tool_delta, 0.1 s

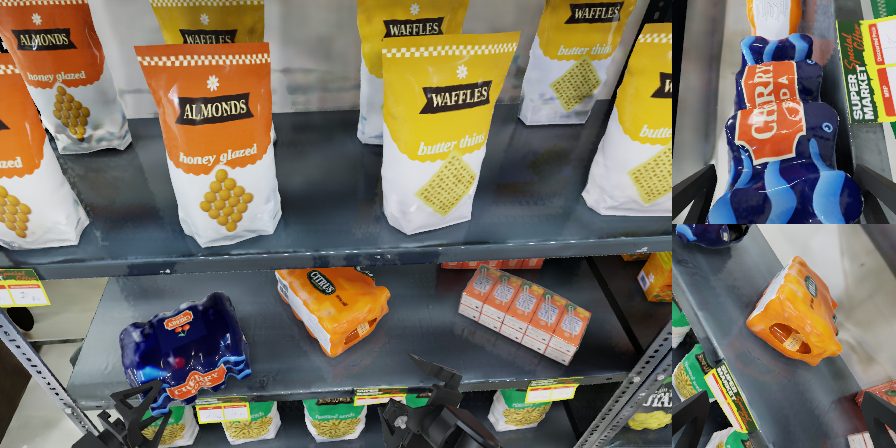R 90 741 406, -50 31 81, 49 -67 56, 99. L -328 810 419, 57 8 82, -5 100 -6, 88. Camera 869, -1 68 73, 100 2 0

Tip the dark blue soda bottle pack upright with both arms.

R525479532504519481499 L500501499500501500512
